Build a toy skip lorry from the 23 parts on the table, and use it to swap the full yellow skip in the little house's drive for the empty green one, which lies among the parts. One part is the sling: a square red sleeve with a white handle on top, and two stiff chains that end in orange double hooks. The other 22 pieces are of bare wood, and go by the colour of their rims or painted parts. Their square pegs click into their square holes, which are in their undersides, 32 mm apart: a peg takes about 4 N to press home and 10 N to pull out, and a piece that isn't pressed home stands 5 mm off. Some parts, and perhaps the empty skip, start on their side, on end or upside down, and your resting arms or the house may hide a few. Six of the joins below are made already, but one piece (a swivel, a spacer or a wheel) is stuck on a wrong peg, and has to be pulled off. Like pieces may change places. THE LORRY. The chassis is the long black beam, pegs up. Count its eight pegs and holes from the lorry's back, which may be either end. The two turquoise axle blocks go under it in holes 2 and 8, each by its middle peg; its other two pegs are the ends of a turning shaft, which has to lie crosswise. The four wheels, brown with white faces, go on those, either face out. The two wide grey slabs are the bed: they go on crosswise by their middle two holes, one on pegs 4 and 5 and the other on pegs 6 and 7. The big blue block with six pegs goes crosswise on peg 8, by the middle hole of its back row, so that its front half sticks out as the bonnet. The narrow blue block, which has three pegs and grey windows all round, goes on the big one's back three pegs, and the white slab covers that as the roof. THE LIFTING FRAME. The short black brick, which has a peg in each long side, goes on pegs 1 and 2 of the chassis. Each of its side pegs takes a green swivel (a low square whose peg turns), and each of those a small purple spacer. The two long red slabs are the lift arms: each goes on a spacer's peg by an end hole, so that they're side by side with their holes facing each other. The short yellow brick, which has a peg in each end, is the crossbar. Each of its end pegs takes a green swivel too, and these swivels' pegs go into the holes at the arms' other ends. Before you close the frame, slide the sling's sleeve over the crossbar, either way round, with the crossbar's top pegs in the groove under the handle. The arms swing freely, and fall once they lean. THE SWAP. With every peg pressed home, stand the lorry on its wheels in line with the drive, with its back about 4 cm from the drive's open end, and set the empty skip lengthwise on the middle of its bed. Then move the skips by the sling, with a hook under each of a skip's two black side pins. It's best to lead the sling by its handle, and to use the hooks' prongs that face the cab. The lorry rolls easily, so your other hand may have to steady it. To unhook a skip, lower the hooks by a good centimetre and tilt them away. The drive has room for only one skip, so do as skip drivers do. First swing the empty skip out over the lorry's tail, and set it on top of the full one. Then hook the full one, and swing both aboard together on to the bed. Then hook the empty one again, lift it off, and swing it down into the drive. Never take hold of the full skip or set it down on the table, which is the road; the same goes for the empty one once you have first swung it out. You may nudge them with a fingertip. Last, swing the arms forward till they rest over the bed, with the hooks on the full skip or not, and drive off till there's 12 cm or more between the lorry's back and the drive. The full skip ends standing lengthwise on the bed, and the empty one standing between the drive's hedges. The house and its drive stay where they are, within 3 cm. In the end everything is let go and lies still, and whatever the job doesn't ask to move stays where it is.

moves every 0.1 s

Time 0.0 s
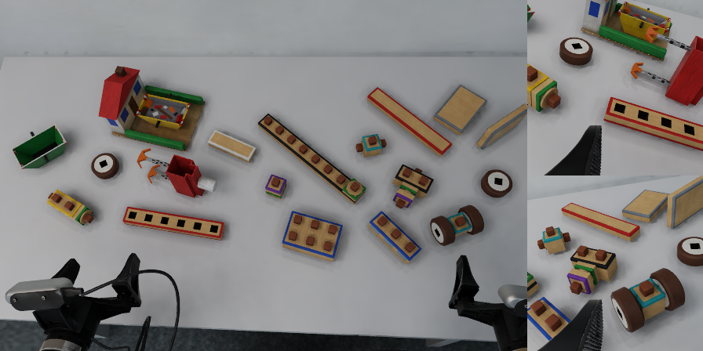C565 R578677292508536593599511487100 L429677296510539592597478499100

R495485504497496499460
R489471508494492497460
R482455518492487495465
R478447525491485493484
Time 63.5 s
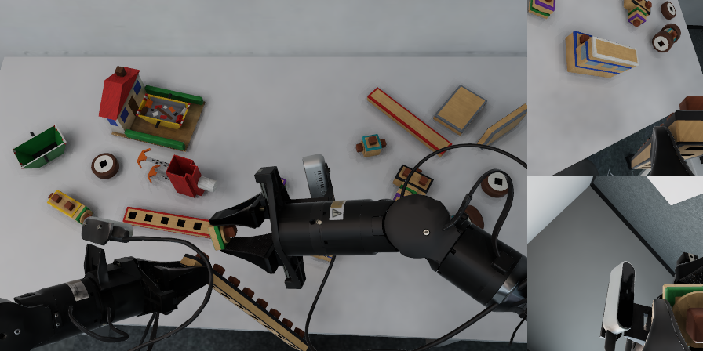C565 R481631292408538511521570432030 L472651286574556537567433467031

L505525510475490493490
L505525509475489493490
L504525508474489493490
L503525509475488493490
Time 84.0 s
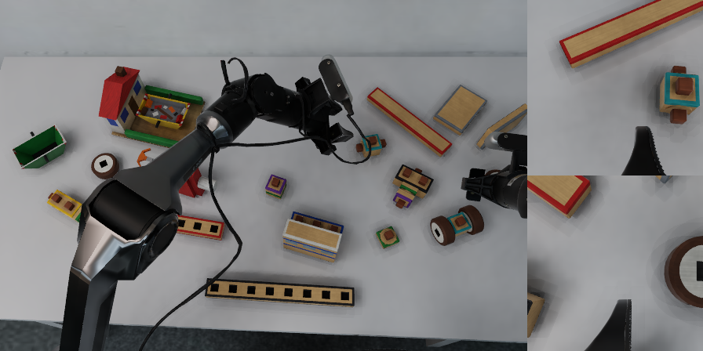C565 R593698333511588547598498481069 L528688360567572519525502403050

R509499504502503500500 L517523498498505499500
R508500503502503500500 L515519497498504498500
R508499504502503500500 L514517496498504498500
R506499504502502500500 L512516496498504498500
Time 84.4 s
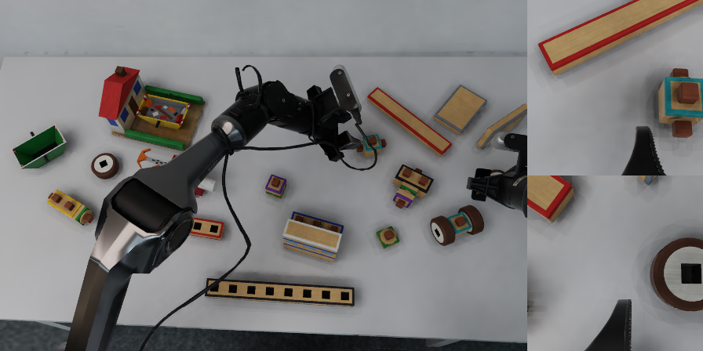C565 R595699333512588546598498478069 L533695360568571516521501402050

R505499503 L510513496499503499500
R504498504 L508510496
R504498504502502500500 L507508497499502499500
R503498504 L507507497
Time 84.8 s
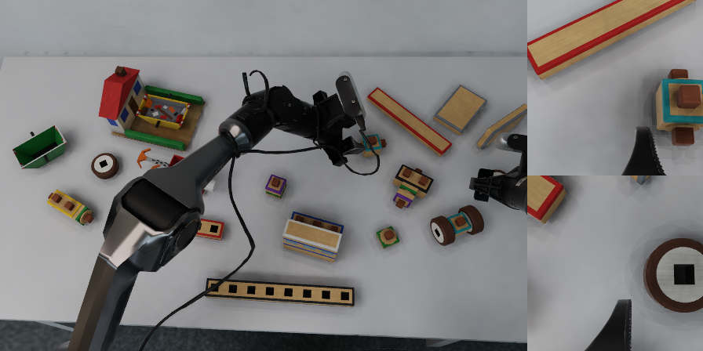C565 R597699333513588546597498478069 L535698359568571515519502402050

R503497504503502500500 L507508498
R504497504 L507508497498502499500
R503498503 L506506497
R502498502 L504504497
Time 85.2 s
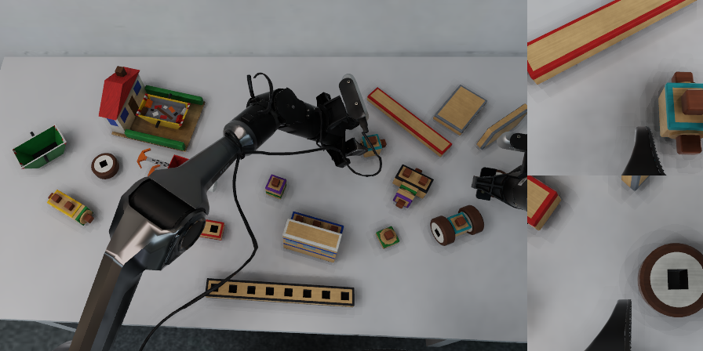C565 R598699333514587547597498477069 L536700360569571514518502402050

R501499502 L502502496
R500499502 L502501495
L501501495
R500499502 L501501495
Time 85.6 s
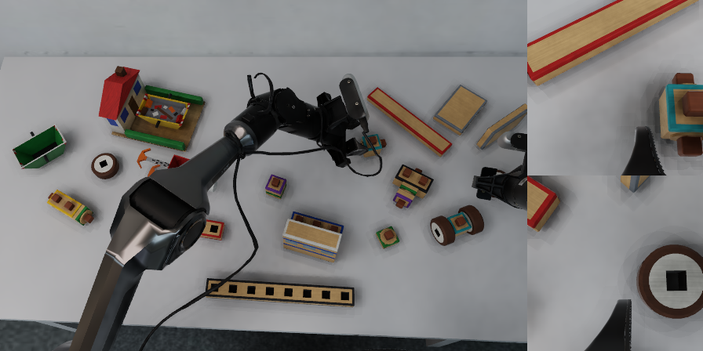C565 R598699333514587548597498477069 L537700360569571514518502402050

L501501495
L501501496
L500502498
L500502499
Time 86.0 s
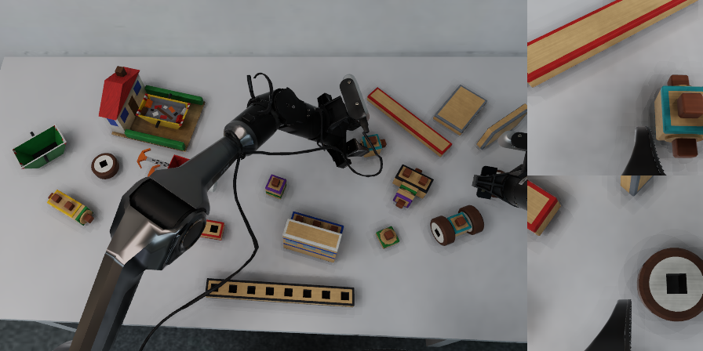C565 R598699334514586548597498476069 L537700359569571513518501402050

hold
hold
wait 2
R500508504 L505508500
R500514507 L510514499499500499500
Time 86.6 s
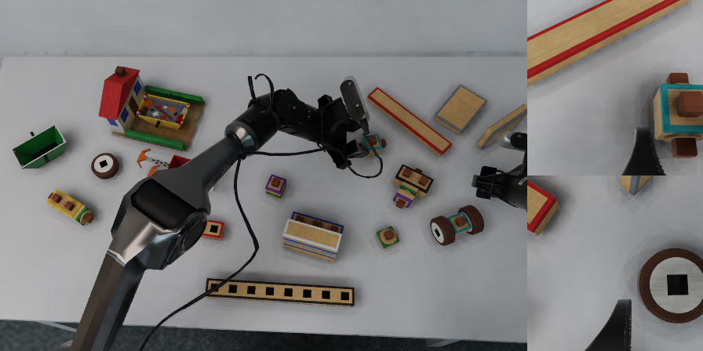C565 R598700334514587548597498476069 L537702359569571512517500402050

R500516509499500500500 L512516499
R499510507 L509511500
R499508507 L508506503
R500507508 L508503506
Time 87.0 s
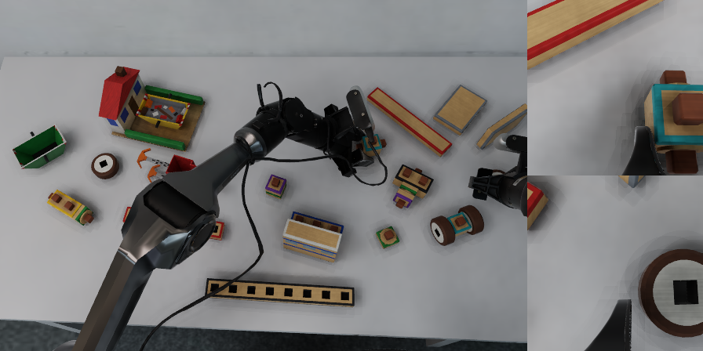C565 R599705335514587546597498475069 L540707357570571510516498401050

R500506509 L508502506
R499503507 L505501505
R499502507 L504502505
R499503507 L504502506
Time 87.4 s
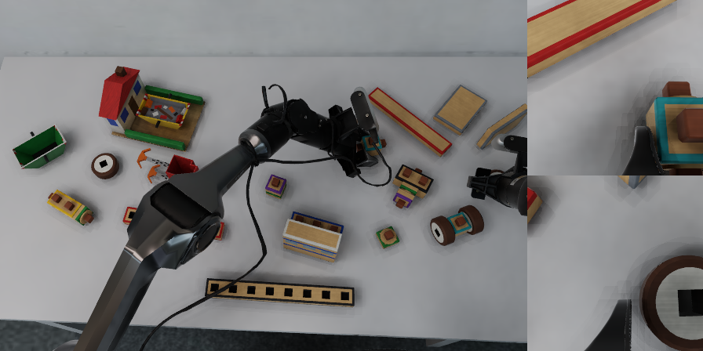C565 R599708336514587547597498475069 L543709358570571510516498401050

R499505508 L505503506
R499505508 L505504505
R498502506501500500460 L503503504501500500460
R498499505501500500460 L501501503501500500460
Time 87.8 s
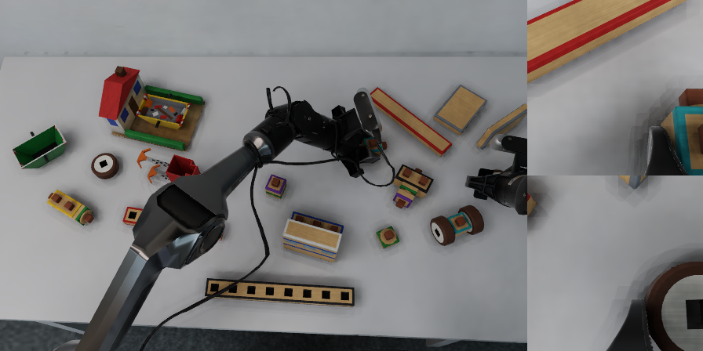C565 R599710338514587546597498475053 L544710358570570510516498401033

R498498504501500500460 L500499503501500501466
R498498504501499499460 L499499502501500501470
R498498504501499499460 L499499502501499501470
R498498504501499500460 L499499502501499500470
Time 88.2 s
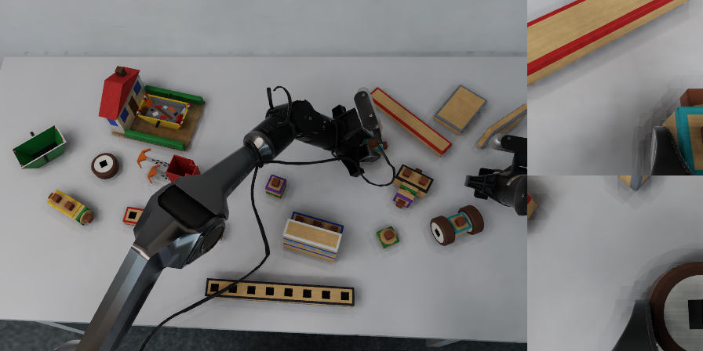C565 R599710338514587547597498475051 L544710359570570510516498401031

R499498503
R499498502
hold
hold
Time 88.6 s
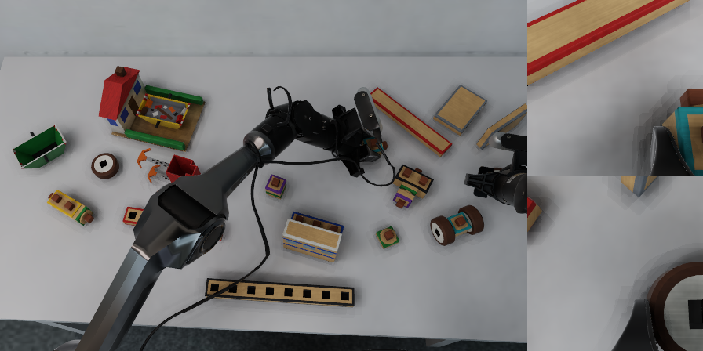C565 R599709339514587547597498475051 L544710359570570511516499401031

hold
R500491500 L500491500
R500483501 L501483499
R490475501502504504490 L499467496502501499490
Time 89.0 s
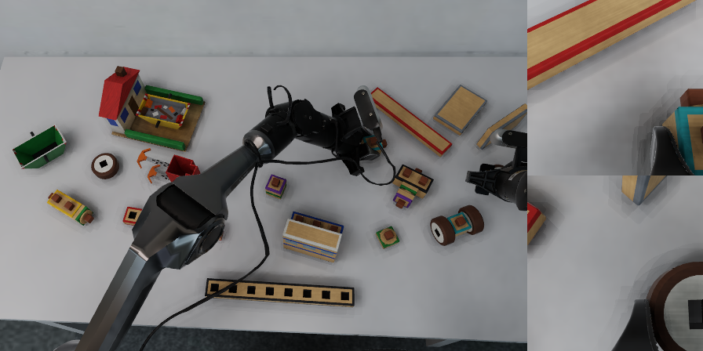C565 R599706339514587548597498475051 L544708359570571512517500401031

R480471502503508509490 L498453493503503499490
R473472501504510513490 L496448488505504499490
R470474500504511515490 L495450486505504500490
R473479499503511514490 L495461486505504500490
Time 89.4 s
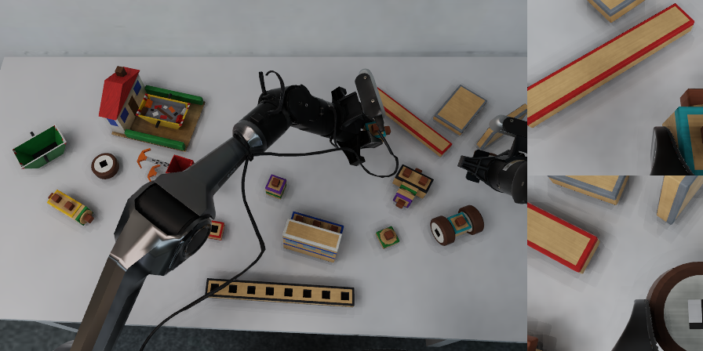C565 R591698341508585552594511467051 L542691357571569515515506401031

R468477498503511517490 L493460484506504500490
R464474497504512519490 L490456480507505500490
R458470495504512521490 L488451478508505500490
R456469494503512523490 L487447478509505499490
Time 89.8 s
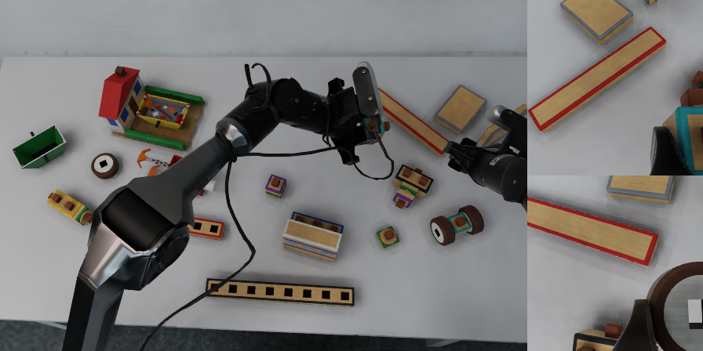C565 R579689342499582557585531457051 L538677351572568517510513401031

R456469492502511523490 L486450477509504499490
R455469490501510524490 L484454475509504500490
R455469487500509525490 L483457474509504500490
R455469485500508525490 L482459473509504500490
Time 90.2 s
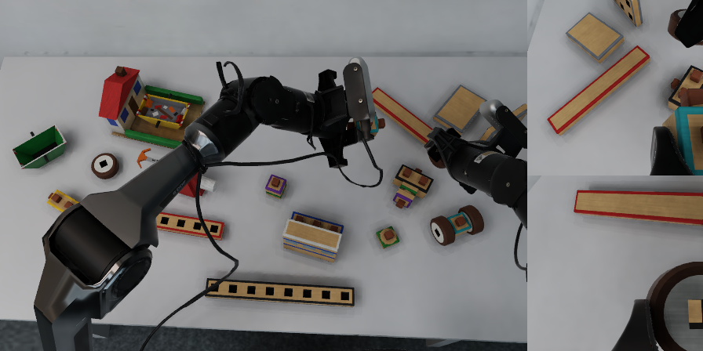C565 R564679340485578560569552450051 L533661343573566520505523403031

R455468483499507525490 L481461472509504499490
R456468481498506525490 L480463472509504499490
R457468478496505525490 L479466471509504499490
R457467476495504525490 L479468470509504500490
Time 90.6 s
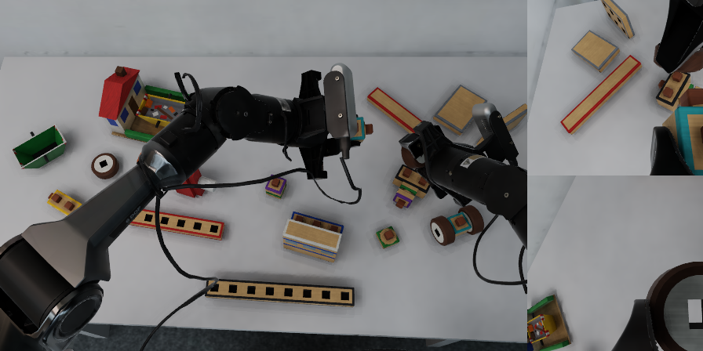C565 R550668335469572562550568446051 L525649334574563523501533406031

R460469475495502523490 L480473472508503500490
R464471475495501522490 L481477474508503500490
R471477479495501518490 L485483480506502500490
R473477478495500517490 L485485480506502500490
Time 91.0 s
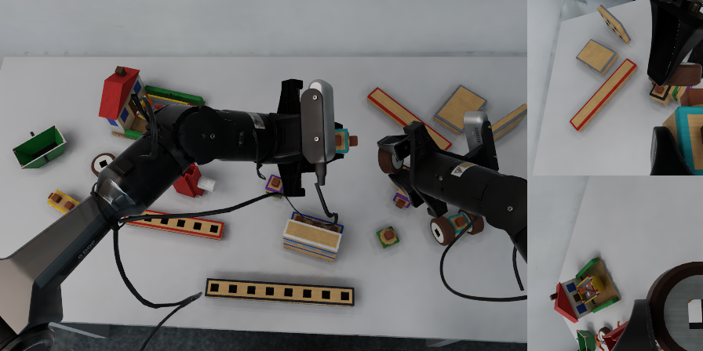C565 R538660329455565561532575443051 L518641326575561526498541409031

R473475476494499518490 L484485479506502499490
R475477477494499516490 L485487480505502499490
R475476475494498517490 L485487480506502499490
R475475472493498517490 L484488479506502500490
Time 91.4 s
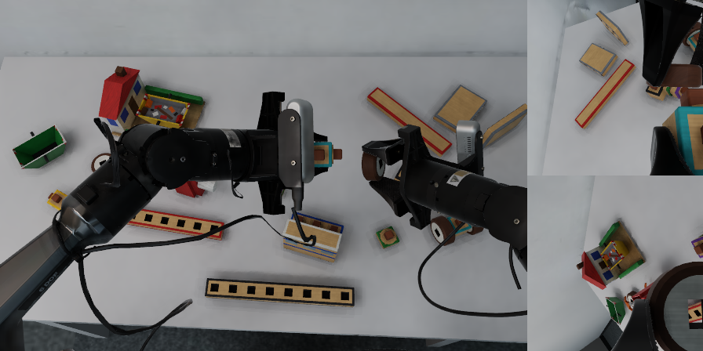C565 R530652323443559558519577439051 L512637319576559528496547412031

R477477473493497516490 L486489480505502500490
R477476471492497516490 L485490480505502500490
R477474469492496516490 L484492479506502500490
R480476471493496515490 L485494480505502500490
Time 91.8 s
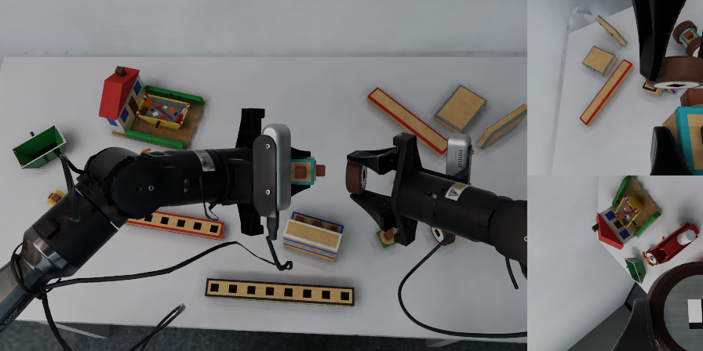C565 R523644315432551553507576435051 L506634312577557530495553415031

R481475469492495515490 L485494480505502500490
R481474466491495516490 L484495480506502500490
R483476468491495515490 L485496482505502500490
R484479468490495514490 L486500483505502500490
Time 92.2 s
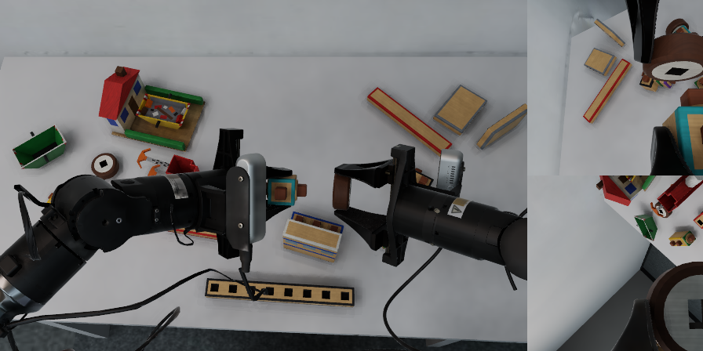C565 R517637307423543546497571430051 L501632305577555532493558419031

R485482470490494513490 L487503485504501500490
R487484472490494511490 L489505487503501500490
R491489479493496508490 L493503492
R493497488494498504490 L499505498500500501490
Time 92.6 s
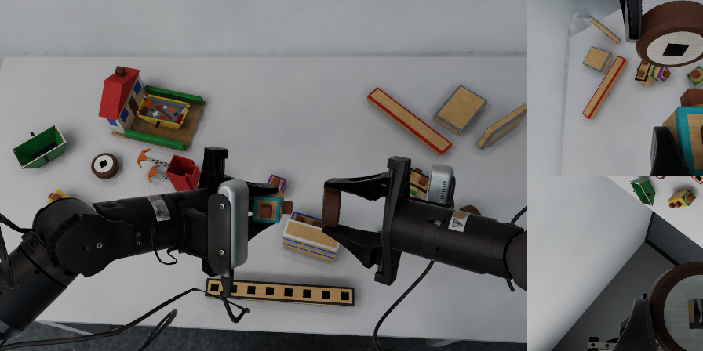C565 R513633300417538540493565424051 L497634301577554533491561421031

R494504496495499502490 L504507502
R495507500495500501490 L506509503498499501490
R495509503496501500490 L506511504497499501490
R496511503496501499490 L506511505496499502490
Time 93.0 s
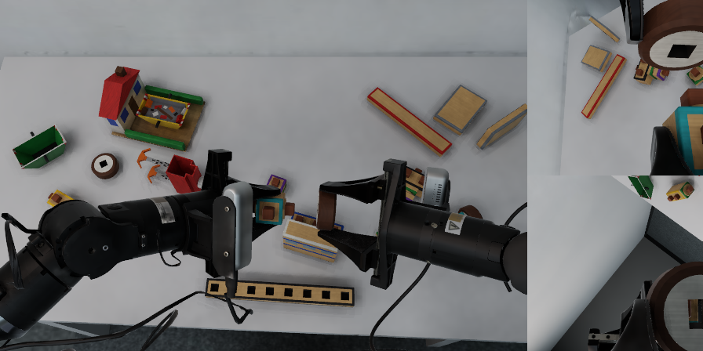C565 R511632299416537539492563423051 L498636302577555533490561421031

R496512504495501499490 L506511505496499502490
R497513504495501499490 L507511504497499501490
R497513503496501499490 L507509504497499501490
R498510502497501499490 L505507504
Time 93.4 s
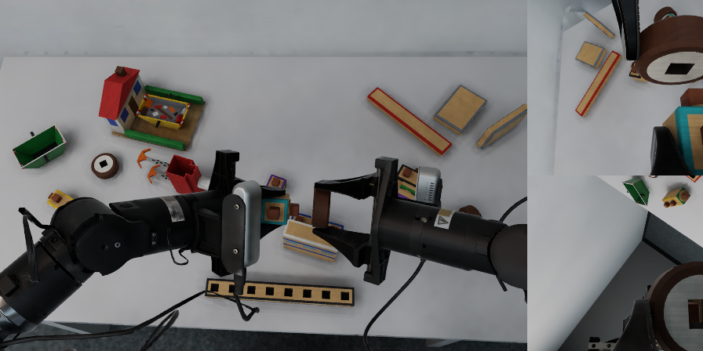C565 R510636301417540539493561421051 L499638302576557532490559420031

R499508501497501499490 L503505503
R499505500 L503503502
R500505500 L503503502
R500505500 L503503502
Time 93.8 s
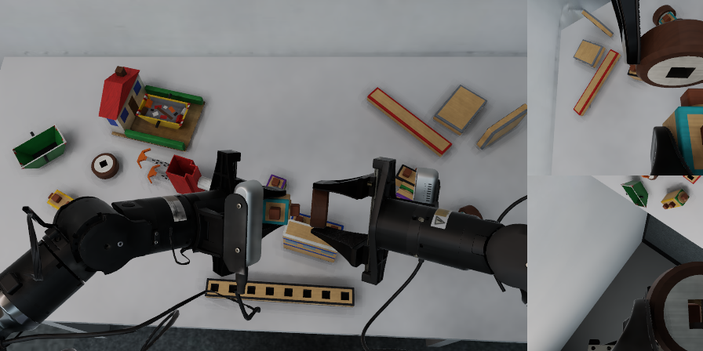C565 R510636301417540539492560420051 L499639303575558532490558419031

R500505500 L503503502
R500504500 L502502502
R500504500
R500503499
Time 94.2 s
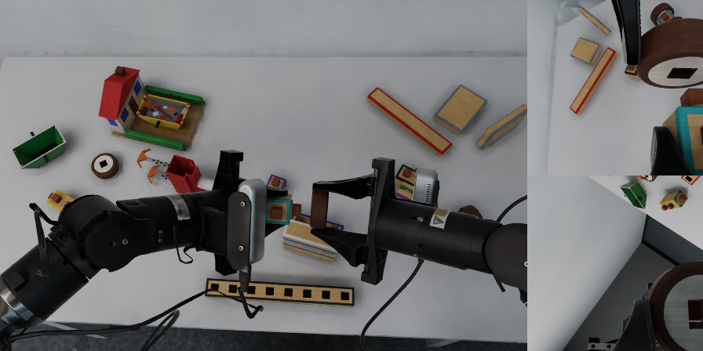C565 R510637301417541538492559420051 L500640303575558531489557419031

L501498500
L500498500
L500498500
hold
L500498500
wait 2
L503499501
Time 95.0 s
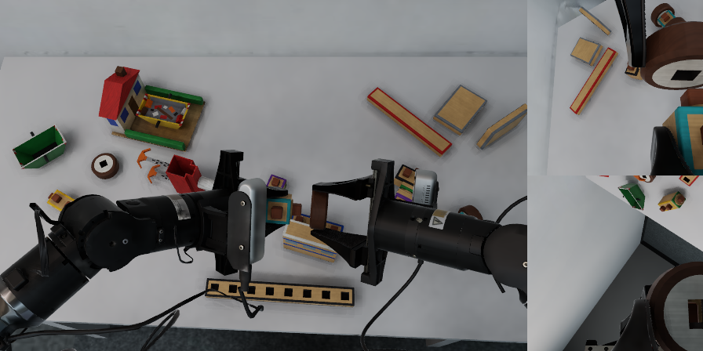C565 R510637301417541538492559420051 L500640303575558532490557419031

L505500502498501499490
L507500502497501499490
L507501502496502499490
L505502500497502500490
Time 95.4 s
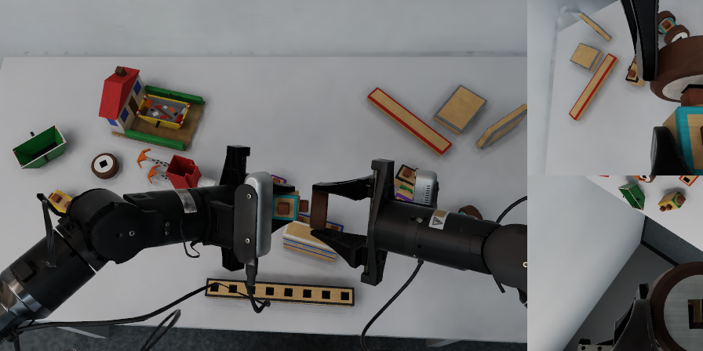C565 R510637301417541538492559420051 L502639304576558530490555417031

L504502499
L503502498
L503502498
L502503498
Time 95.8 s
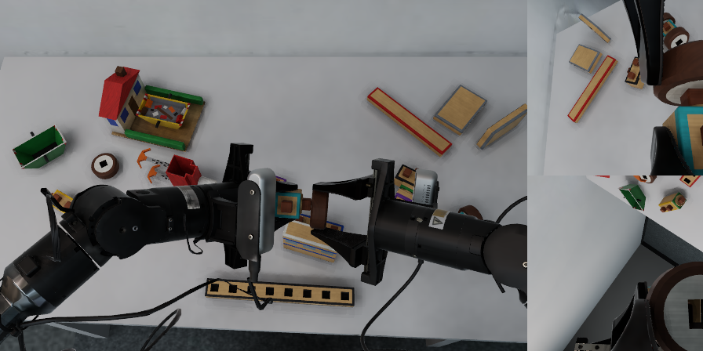C565 R510637301417541538492559420051 L503639304576558529490555417031

L502503498
L502503497
L502502497
L501502497
L501502497
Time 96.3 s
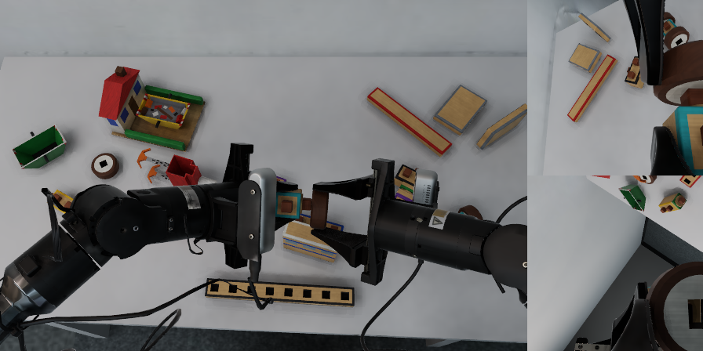C565 R510638302418541539492559420051 L503639304576558529490555417031

L502502498
L501502498
L500504496500501500490
L500506495501500500490
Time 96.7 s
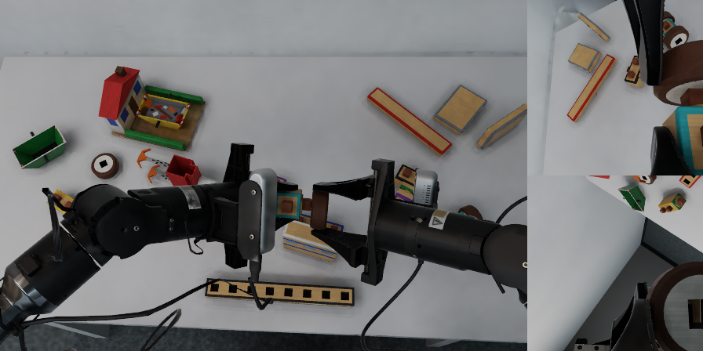C565 R510638301418542538492559420051 L503640304576558529490555417031

L499508495
L499507495
R499497500 L499505495
R500497500 L499505495
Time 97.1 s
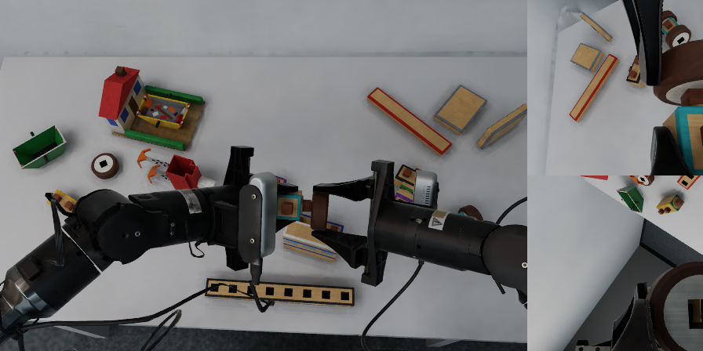C565 R510638301418542538493559419051 L503640304576557530491556418031

R500497500 L499505495
R500497501 L499505496
R500497501 L499505496
R500497501 L499504497
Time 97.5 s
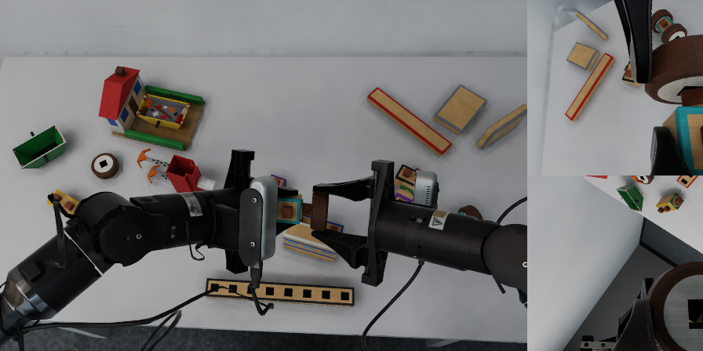C565 R510638301417542538493559419051 L503641303576558530490555417031

hold
hold
hold
hold
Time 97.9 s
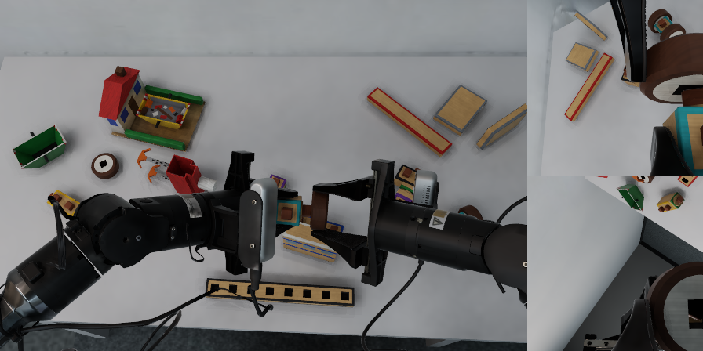C565 R510638301417542538493559419051 L503642303576558530489556418031

hold
L499497501504500500490
L499495502507500499490
L500495503506500499490
